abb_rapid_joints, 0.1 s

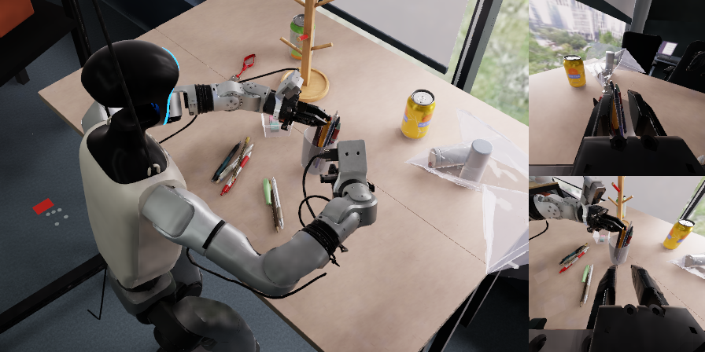R joints -47 -71 24 12 56 23 55, 349 -148 169, 45 80 -41, 87 -49 -2, 20. L joints -60 31 -40 33 -55 8 -24, 428 -4 139, 60 -79 -11, -78 -61 12, 20. Camera -222 -687 1069, 37 52 -77, 81 -58 0
T_ROB_R: MoveAbsJ [-47.5,-70.5,23.8,11.5,55.7,22.7,55.5], vmax, fine, tool0;
T_ROB_R: g_MoveTo 20.5;
T_ROB_L: MoveAbsJ [-60.4,30.8,-40.3,32.9,-55.0,7.8,-24.5], vmax, fine, tool0;
T_ROB_L: g_MoveTo 19.9;

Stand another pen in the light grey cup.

T_ROB_R: g_MoveTo 20.3;
T_ROB_L: MoveAbsJ [-64.6,36.4,-42.1,27.4,-54.5,14.4,-28.1], vmax, fine, tool0;
T_ROB_L: g_MoveTo 20.4;
